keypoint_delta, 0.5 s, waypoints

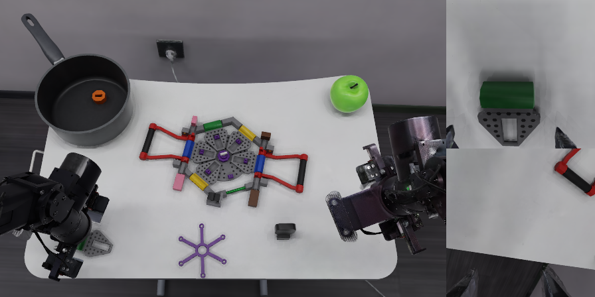R 262 687 223, -5 98 20, -34 -20 92, 48. L -241 806 183, 0 100 -1, 27 1 96, 71. Camera 841, 1 91 42, 100 -2 0

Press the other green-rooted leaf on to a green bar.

R500500500499499505502500496 L500521501501499504498500496
